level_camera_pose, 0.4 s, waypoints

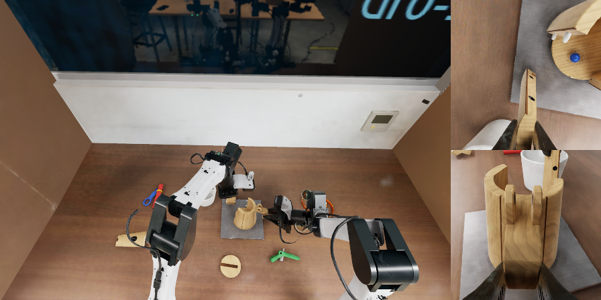R 165 800 383, -89 36 28, 30 0 95, 21. L 28 766 458, 18 97 15, 9 13 -99, 11. Camera 889, 1 75 66, 100 -1 0
R541700346411536528530500595021 L507692365518597515509513401011

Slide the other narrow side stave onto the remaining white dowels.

R541700346411536528530500595016 L511692363520597514507512401000
